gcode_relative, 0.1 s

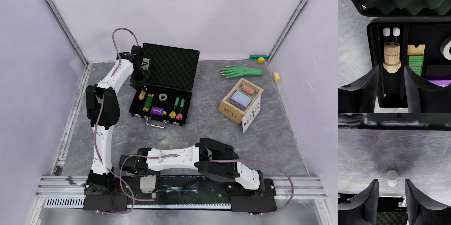R 126 117 20, 24 0 -97, -1 100 0, 38. L 484 189 72, 30 -7 -95, -24 -97 0, 36. Camera -112 15 859, 49 3 -87, 1 -100 -3

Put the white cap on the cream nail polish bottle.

T1 G91 G1 X0.0 Y0.0 Z0.0 A0.0 B0.0 C0.0 S37.8
T2 G91 G1 X-0.3 Y-0.3 Z-0.3 A0.0 B0.0 C0.0 S34.7
